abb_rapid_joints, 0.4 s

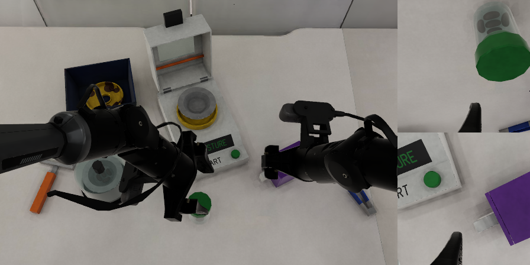R joints 26 91 -36 -9 14 35, 280 -149 96, 34 19 -92, 4 -98 -19, 80. L joints -39 102 -53 -47 35 -81, 225 5 112, -4 -49 -87, 99 -15 4, 67. Camera 3 7 713, 49 1 -87, 1 -100 0
T_ROB_R: MoveAbsJ [25.8,91.1,-35.8,-8.7,14.0,35.4], vmax, fine, tool0;
T_ROB_R: g_MoveTo 79.5;
T_ROB_L: MoveAbsJ [-38.8,102.3,-52.7,-47.4,34.5,-80.9], vmax, fine, tool0;
T_ROB_L: g_MoveTo 66.9;

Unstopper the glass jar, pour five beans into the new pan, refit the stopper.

T_ROB_R: MoveAbsJ [28.4,88.7,-28.9,-20.2,0.2,29.8], vmax, fine, tool0;
T_ROB_R: g_MoveTo 79.0;
T_ROB_L: MoveAbsJ [-38.4,102.8,-50.7,-50.1,34.8,-78.9], vmax, fine, tool0;
T_ROB_L: g_MoveTo 67.5;
